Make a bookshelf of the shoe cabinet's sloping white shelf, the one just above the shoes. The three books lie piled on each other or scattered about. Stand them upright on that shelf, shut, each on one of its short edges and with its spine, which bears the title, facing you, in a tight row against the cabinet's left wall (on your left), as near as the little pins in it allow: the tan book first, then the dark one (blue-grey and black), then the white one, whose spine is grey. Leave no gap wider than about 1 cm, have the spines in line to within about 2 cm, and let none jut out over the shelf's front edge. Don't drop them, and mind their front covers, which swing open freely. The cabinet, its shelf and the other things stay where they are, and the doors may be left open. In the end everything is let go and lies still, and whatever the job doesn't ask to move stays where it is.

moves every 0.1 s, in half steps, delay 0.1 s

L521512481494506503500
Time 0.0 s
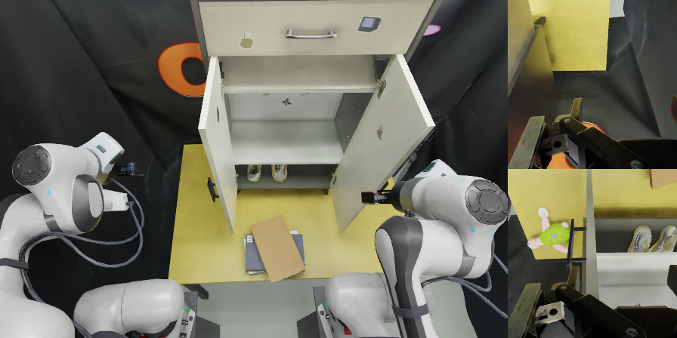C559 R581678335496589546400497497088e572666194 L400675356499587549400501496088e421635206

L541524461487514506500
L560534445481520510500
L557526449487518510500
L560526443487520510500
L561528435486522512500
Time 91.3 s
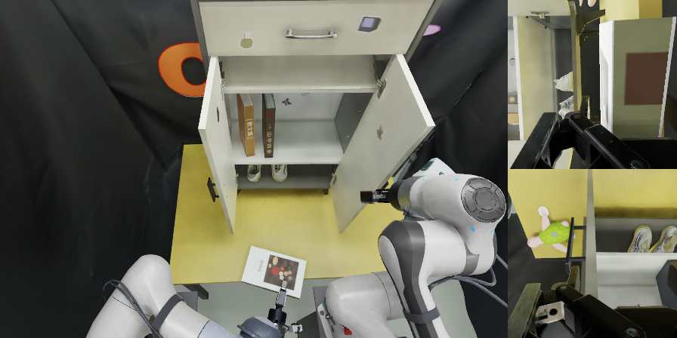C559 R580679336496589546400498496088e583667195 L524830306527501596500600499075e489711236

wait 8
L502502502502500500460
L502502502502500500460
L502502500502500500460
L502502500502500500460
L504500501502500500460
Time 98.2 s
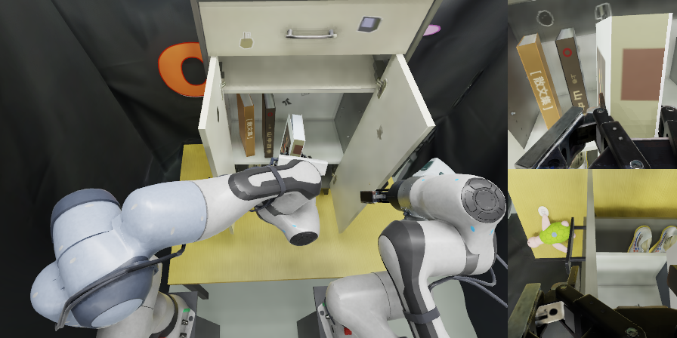C559 R580679336496589546400498496088e583667195 L527691385504529596599512493040e433610278

L517476522502496486490
L517476522502496486490
L516476518502496488490
L517476512502498488490
L517478508501498490490
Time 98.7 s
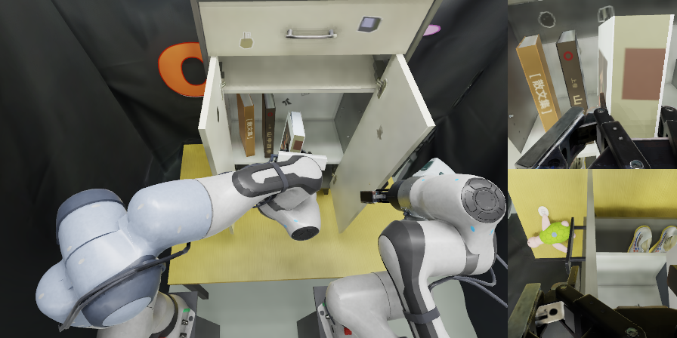C559 R580679336496589546400498496088e583667195 L527690388502528596599511494040e436611278

L516478504501498490490
L516478502499498490490
L514478502499498490490
L512480502499500492490
L508486501501500494490
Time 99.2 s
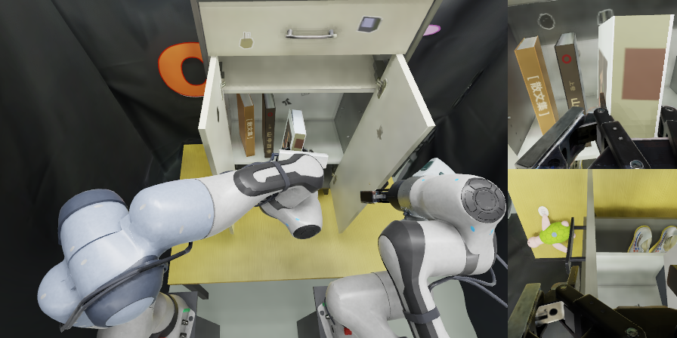C559 R580679336496589546400498496088e583667195 L528689389503528596600508495040e436611278

L502494498
hold
L499502496
L499502496
L499512526
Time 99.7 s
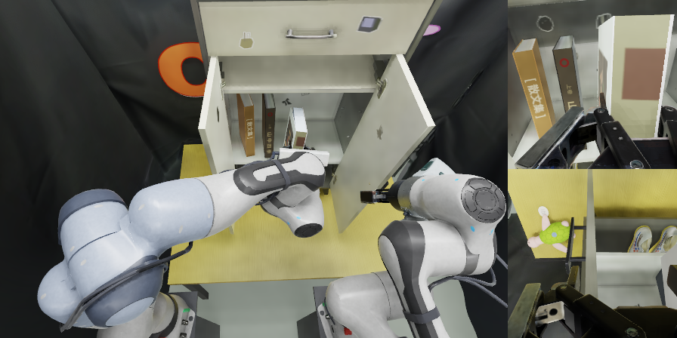C559 R580679336496589546400498496088e583667195 L529687389503527596600506495040e437611278

L497520554502498498490
L497528582504498497490
L503528601508498497490
L510528610512500498490
L516524611514502500490
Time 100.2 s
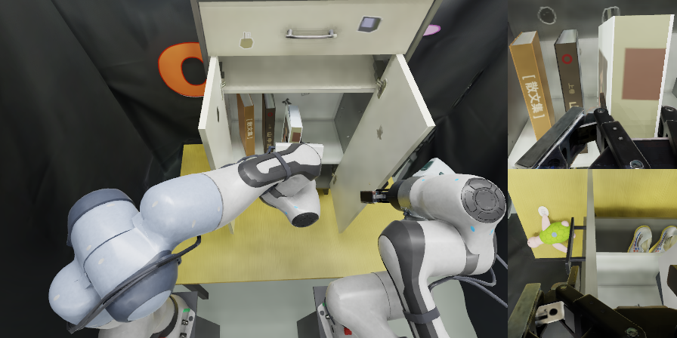C559 R580679336496589546400498496088e583667195 L527692400501529596600502498040e444614280

L520522610516502500490
L520520608516502500490
L520518610516504500490
L518518609514504500490
L514518611514504500490
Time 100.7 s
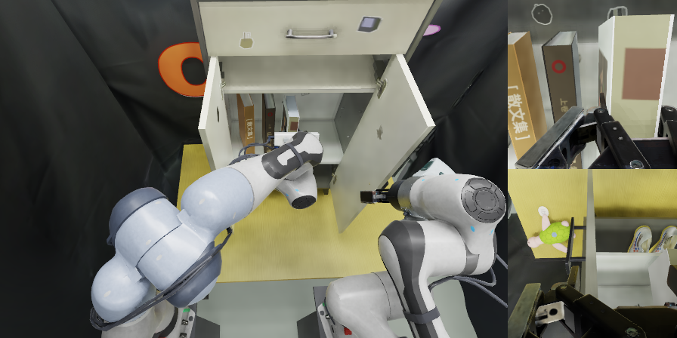C559 R580679336496589546400498496088e583667195 L528699418500524597600500500040e458621285

L512516606514504500490
L511506582512504502490e541546542
L513508570512504502490e535542539
L515508558512506502490
L512504546512506502490
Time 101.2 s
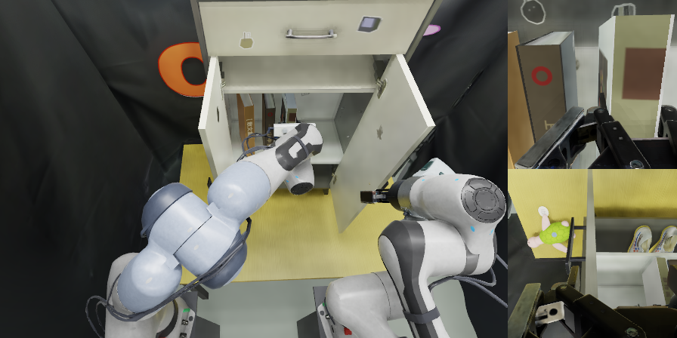C559 R580679336496589546400498496088e583667195 L528703431499521598600499501040e466629292

L510510534514506502490
L509514523514506502490
L508512515514506502490
L505510511514504504490
L503508508512504504490
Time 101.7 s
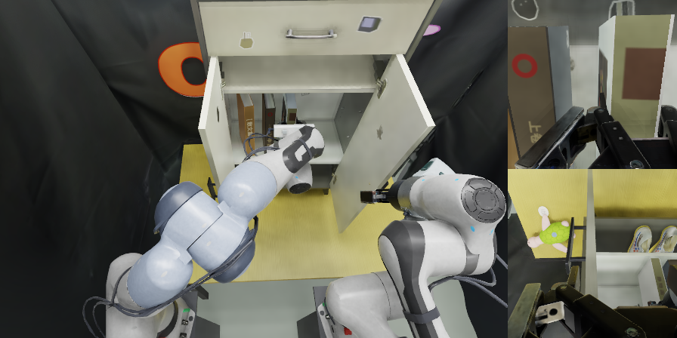C559 R580679336496589546400498496088e583667195 L529707435500516599600498500040e470634295

L501510506510504503490
L499514506508504503490
L497520504505504505490
L498522502505504505490
L498520502503504504490
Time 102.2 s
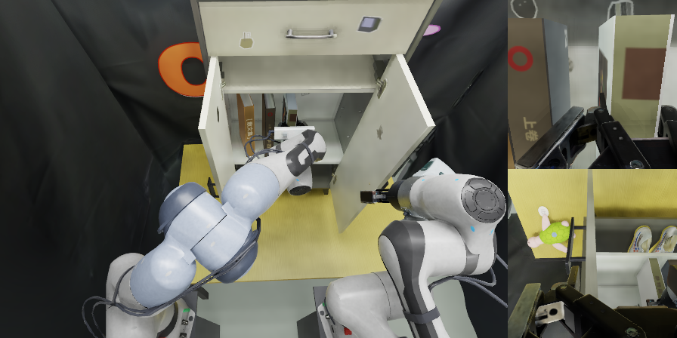C559 R580679336496589546400498496088e583667195 L530708436500514599600497500040e471635295

L498520502503504504490
L496520501503504504490
L496520501503504504490
L496518501503504504490
L496518501
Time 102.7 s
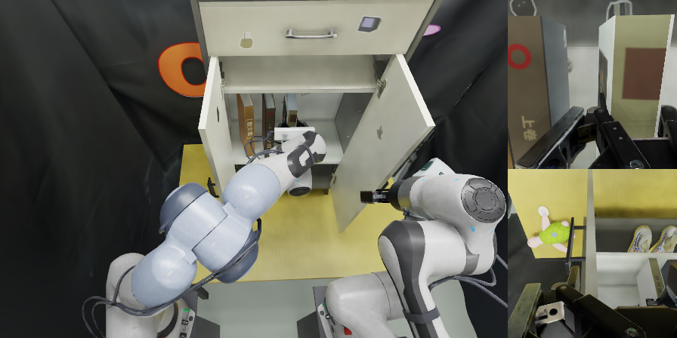C559 R580679336496589546400498496088e583667195 L530708436501512599600498499040e472636295

L494518501
L494518501
L494518499
L494518499
L494518499
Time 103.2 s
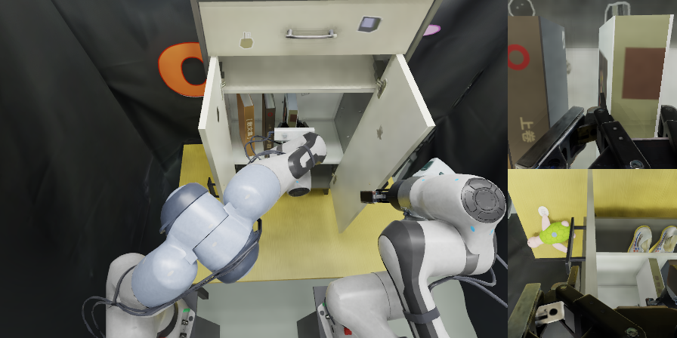C559 R580679336496589546400498496088e583667195 L530708436502511599600498498039e472636295

L498510502
L502504502500498500490
L502504502500498500517
L500504502500498500517
L500504502498498500517
L500504502498498500511
hold
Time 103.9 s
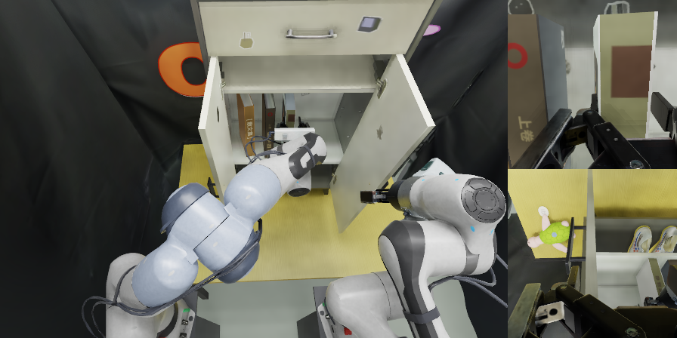C559 R580679336496589546400498496088e583667195 L531709436502511599600498498056e472636295

hold
hold
L496500499
hold
hold
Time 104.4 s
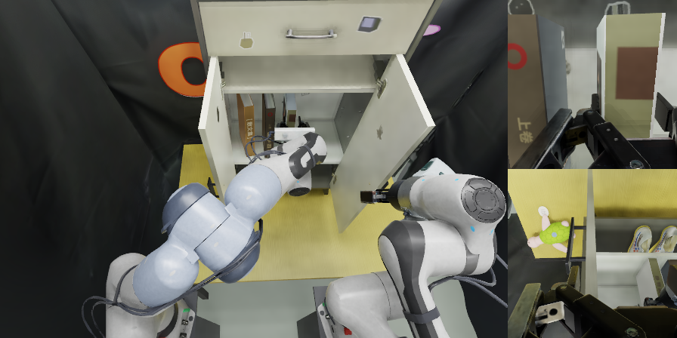C559 R580679336496589546400498496088e583667195 L530709437501511599600498499056e473637295

hold
L500494468
L500490439
Re486492500 L496484411
Re484492500 L489484418
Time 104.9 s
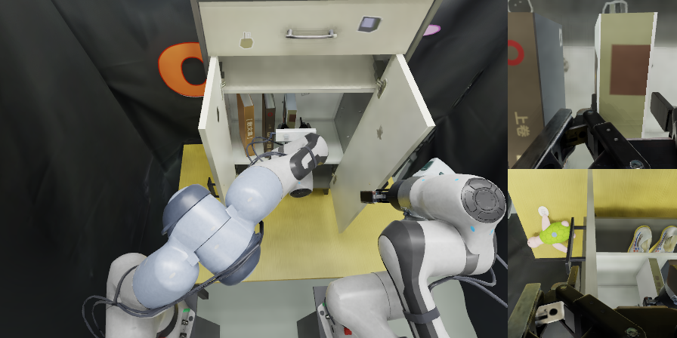C559 R580679336496589546400498496088e583667195 L532709434502512599600497499056e473636293

L480482407
L475482402500498502500
R496500501 L470482393
R494500501 L471484410
R494500503 L468494407499502504500
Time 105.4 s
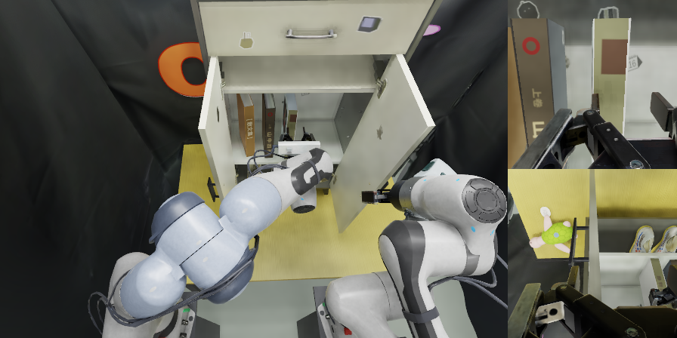C559 R581679336497589546400498497088e582667194 L533707418502510599600497498056e469629285

R494500503e478488501 L462504406503502506500
R496500503e476488501 L457514400505504509500
L464510417505504507500e450460481
R504500503 L467514415507508507500e454464484
L468518417511512508500
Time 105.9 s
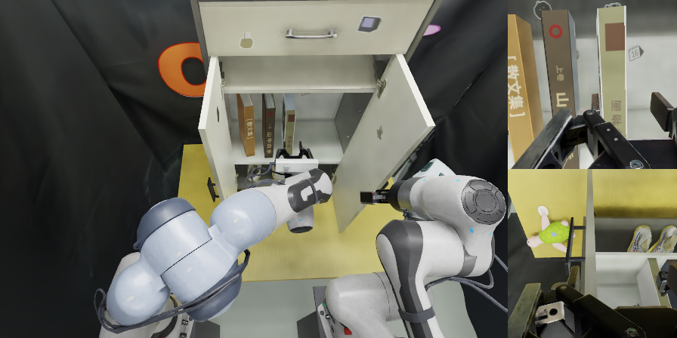C559 R581679336497588547400498496088e579667194 L528711404500509600600502499056e465625279

L465524411513514508500
R497500504 L476516424511514506500
Re492486503 L478522420511516506513
Re490486503 L478524420513518506513
L475530416515518508512
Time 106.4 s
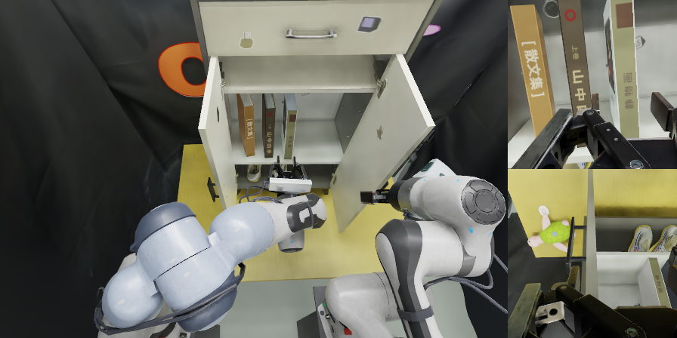C559 R580679336496588547400497496088e578666194 L522718393503503600600508497068e464624276

L481522429511518506500
R504498499 L483528429513518506509
R502496498 L483534429515520508509
R502496498 L480542425517520510509
R500496498e484494500 L488536438515520508500
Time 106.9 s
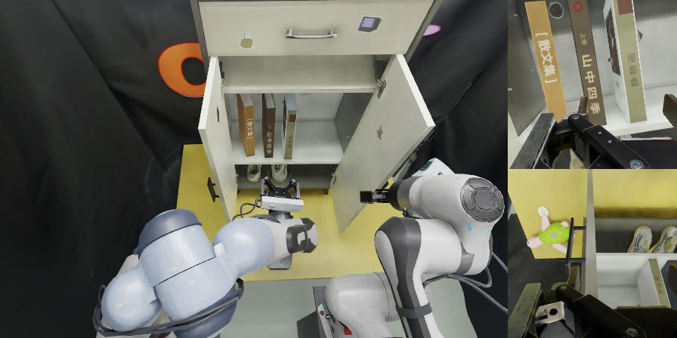C559 R580679336496589546400498496088e577665194 L516724383507498600599514494078e466624273

R473504505495494493500e497474508 L488542436515522508509
R446514513490488487500 L488546434517522508509
R425522520484484482500 L483552429517522510508
R433522519484484484500 L490544438515520508500e536532487
R424526522482482486500 L486548436515520508500e541540483
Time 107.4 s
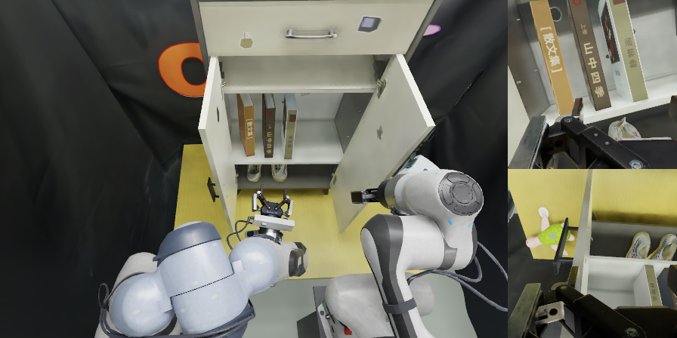C559 R574681337500590543400504492088e575661196 L511733373513491599597522489087e473630268

R416524523482482486500 L483550433515518508500
R406522524482480484500 L475556428515518510500
R423514518485486488500 L478544439511514506500
R421516520483486488500 L476546434513514508500
R420518524484484486500 L475548428513516508500
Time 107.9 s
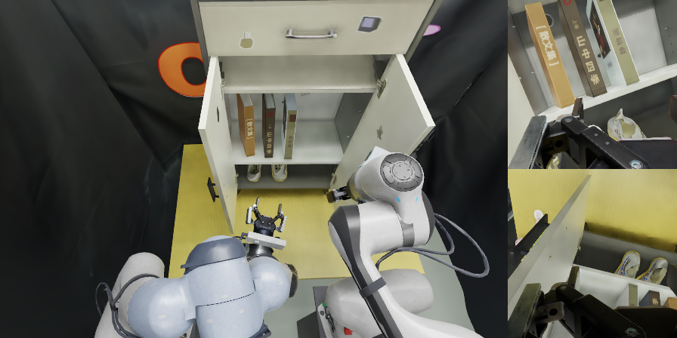C559 R560687341506594533404514478088e579646204 L507744364522484596594531484086e482641263

R412522529482482484500 L472554422515516508500
R426518523485488488500 L479544433511516506500
R429528531483486490500 L479546429513518508500
R434534540483484492500 L477548426515518510500
R431542547483482492500 L476554418515518510500
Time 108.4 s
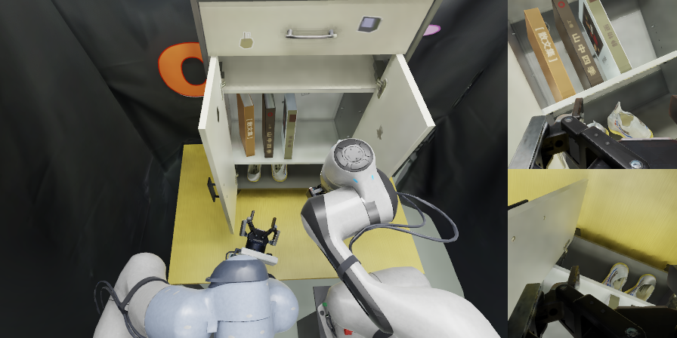C559 R548692346512596525408520466088e578631216 L501753354529478593590539482086e489653257

R443534537485484494500 L485546431511516508500
R452540544484482496500 L491548426513516508500
R459546549484480496500 L496546421513516508500
R460552557484478498500 L498550411515518510500e515580462
R470542546486484498500 L500540423511516508500e512562471
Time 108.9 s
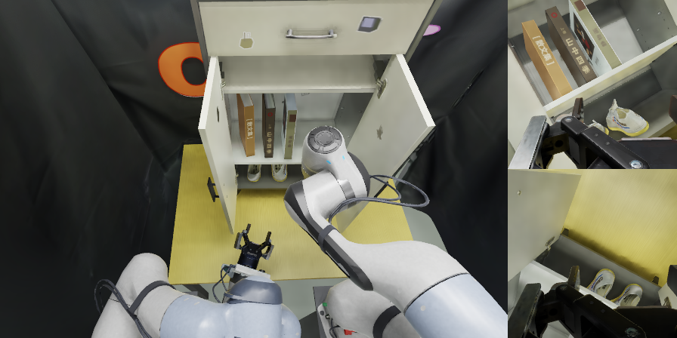C559 R540701354512598518413519455088e575619230 L499760344535473589586546480086e493665250

R477546551486484498500 L494544423509514509500
R484548558488482500500 L488546422507510507500
R489554567488480502500 L485550413505508507500
R495542556490484501500 L492540424503508506500
R498546558490486501500 L497526443503506506500
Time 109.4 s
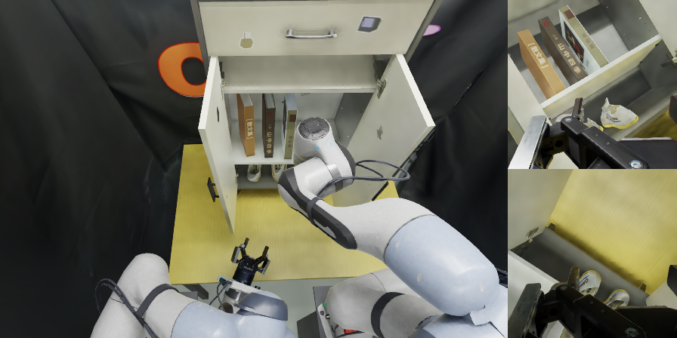C559 R536711363509599511418514445088e571611248 L496769332541470586583551478086e494677245

R502550563490486503500 L501508464501506504500
R505556569490482503500 L503498478
R505544555492486503500 L502494482
R505548557492486503500 L502492482
R504550561491484505500 L502492484
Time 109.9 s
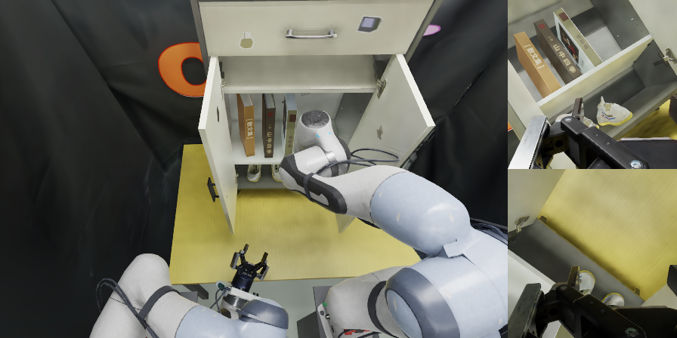C559 R537722373505600505423508437088e569608266 L496772328543469585582553477086e494681242

R503556567491482507500 L500494484
R503546555491486507500 L500496488
R502550559493484507500 L499496494
R502552563493480509500 L496494499
R503556569495476509500 L496492503
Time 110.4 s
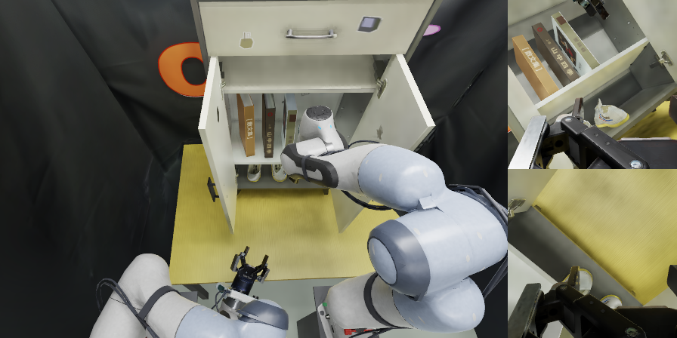C559 R539732383500600501429501429088e566608283 L496772326545469584581553476086e494681242

R503544555495480507500 L497492504
R504548559499474508500 L500494502
R502550563502468512500
R501538553503470510500
R502532547509466511500 L502506498
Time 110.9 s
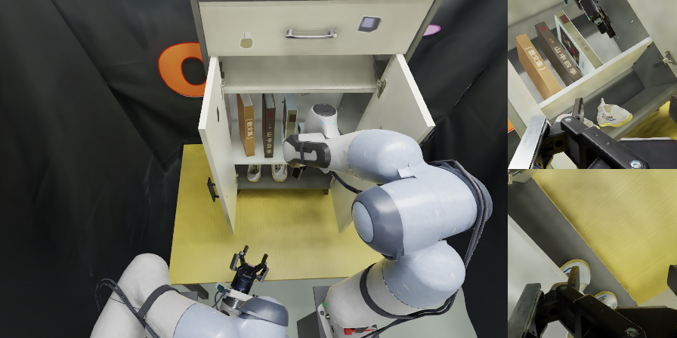C559 R540742394493600499442495419088e564612297 L496771327543470585582553477086e494679243

R499524540513462512500 L502506498
R494508528520458515500 L502506500
R494496515524456515500 L502506500
R492482503528456514500 L502506500
R489476491530456514500 L502506500
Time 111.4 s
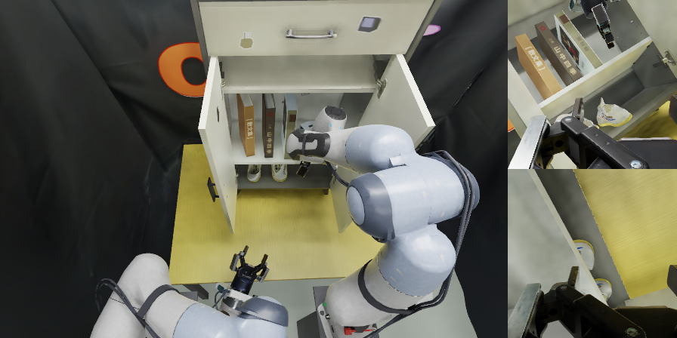C559 R540747402481598507466500406088e564614303 L496771326543470585582553477086e494679243

R489472491530456514500 L502506500
R489468492530456514500 L502506500
R491472519524458513500 L502506500
R492478545521462511500 L502506500
R491484553515470510500 L502506500
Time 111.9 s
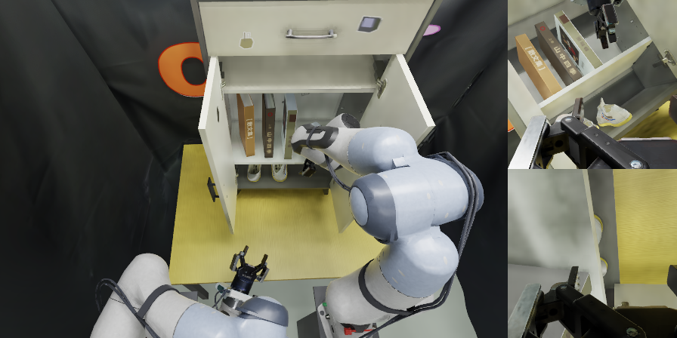C559 R540745406468593518491516402088e565614304 L496771326543470585582553477086e494679243

R484494564507480509500 L502504500
R481506570499486506500
R478514576493490505500
R480518578492492503500
R485520581490492501500
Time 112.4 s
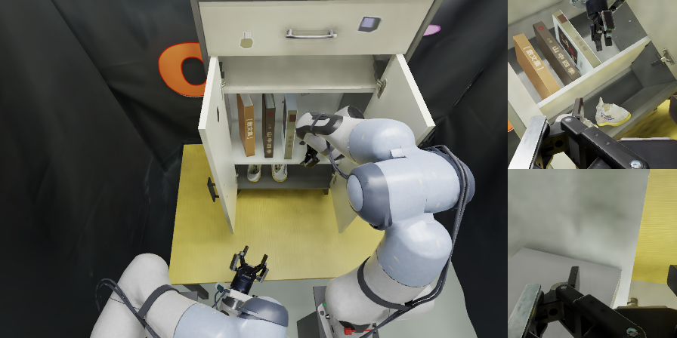C559 R540745417463591519497519402088e566617311 L496771326544470585581553476086e494679243

R492520580490494499500
R495512556490496499500
R496510550490496499500
R495506542488496496500
R495502540488498496500
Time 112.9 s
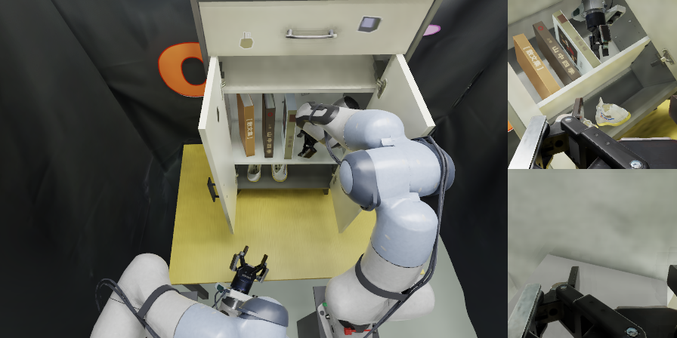C559 R539750431461591516499516401088e566625322 L496771326544470585581553476086e494679243

R494500529490498497500
R495500524491498495500
R495502520491498495500
R496500516491498495500
R496500516493496495500
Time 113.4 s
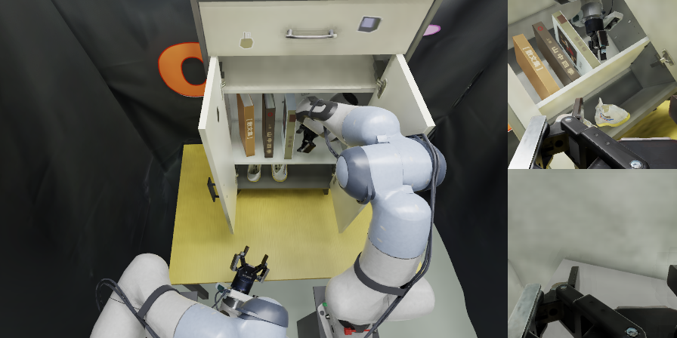C559 R539751436460591514498515401088e566629327 L496771326544470585581553476086e494679243

R498500514493496495500
R498500514493498495500
R498500514491498495500
R497498508491498493500
R498496502493498493500
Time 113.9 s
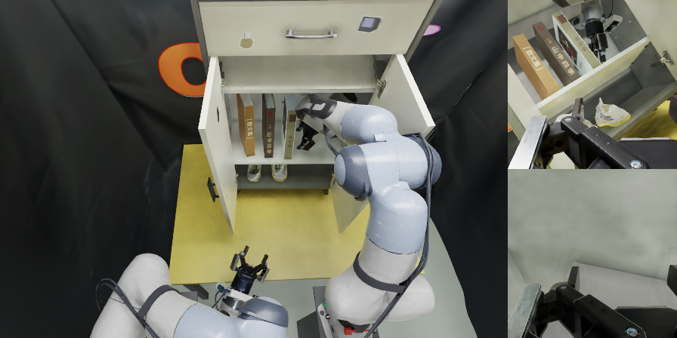C559 R539752440460591513498514401088e566632330 L496771326544470585581553476086e494679243

R496496497493498493500
R497494494493496493500
R497494492493496493500
R497492492493498493500
R497494494495498495500
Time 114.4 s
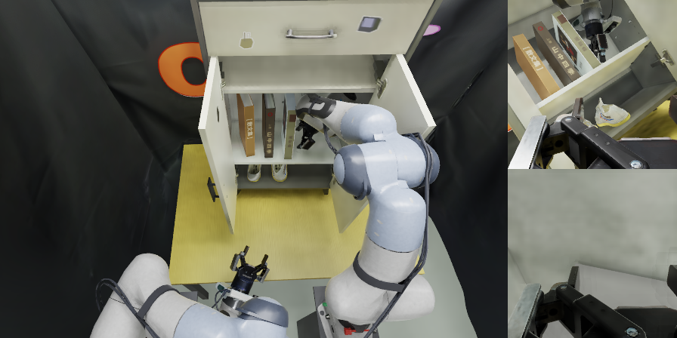C559 R539752441461591512499512401088e566633331 L496771326544470585581553476086e494679243

R497496496
R497498496
hold
hold
hold
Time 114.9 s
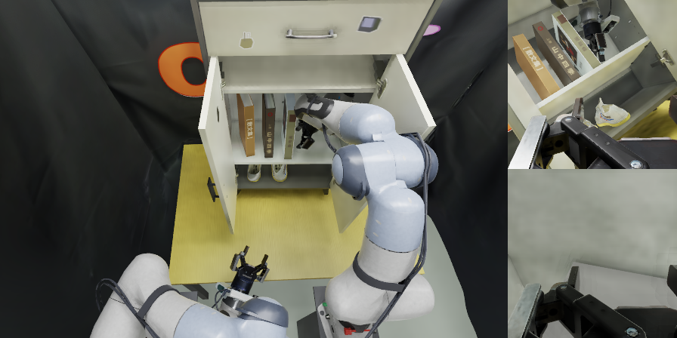C559 R539751440462592509500510401088e565633331 L496771326544470585581553476086e494679243

hold
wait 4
R489506494497500504500
R477512491493500505500
R463514491491500507500
R452516496493500507500
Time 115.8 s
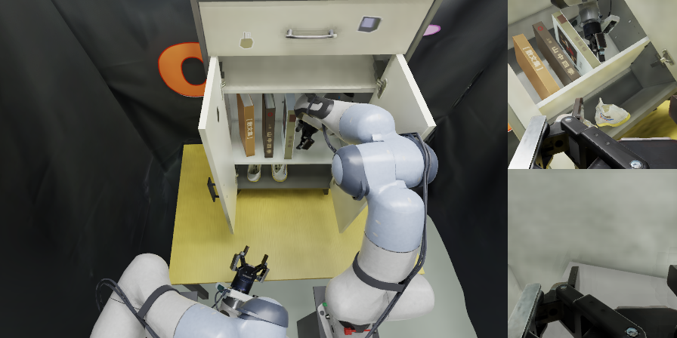C559 R538752439462592507500508400088e565633331 L496771326544470585581553476086e494679243

R443514505495500507500
R438512512497502508500
R436510514497502508500
R431508515497500508500
R427508515497500506500
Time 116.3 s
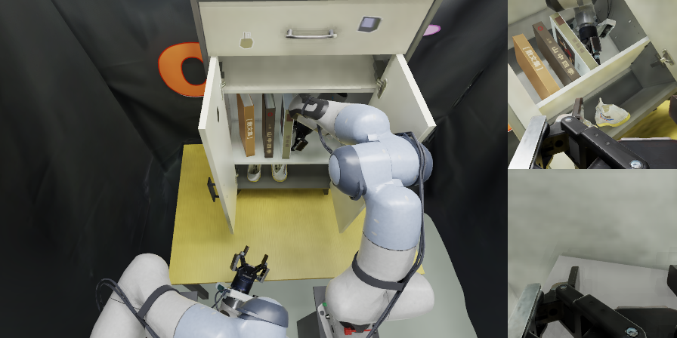C559 R530753438460591504500505400088e563634332 L496771326544470585581553476086e494679243

R424508514499500506500
R424508514
R424508512
R426510512
R425510514499500506500
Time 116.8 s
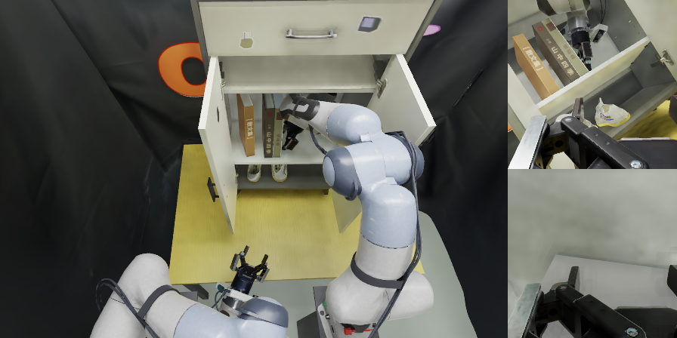C559 R520753439459591503500504400088e560636333 L496771326544470585581553476086e494679243

R424512514
R419512516
R416510513
R414510513
R412510513
